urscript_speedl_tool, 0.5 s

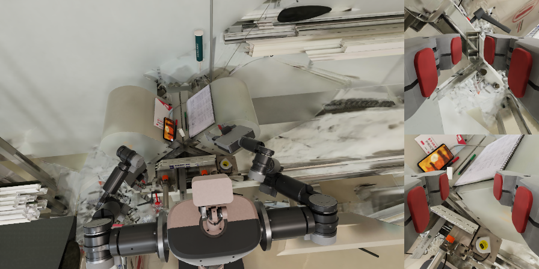R 30 1038 720, -44 62 65, 83 0 56, 71. L -406 1414 581, 0 100 1, -60 0 -80, 37. Camera 1428, -2 83 56, 100 3 0

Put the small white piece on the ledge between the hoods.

speedl(in_tool([0.000, 0.000, 0.000, 0.00, 0.00, 0.00]), a=5) # right
rq_move(85) # right
speedl(in_tool([-0.005, 0.001, 0.008, 0.00, 0.00, -0.01]), a=5) # left
rq_move(163) # left
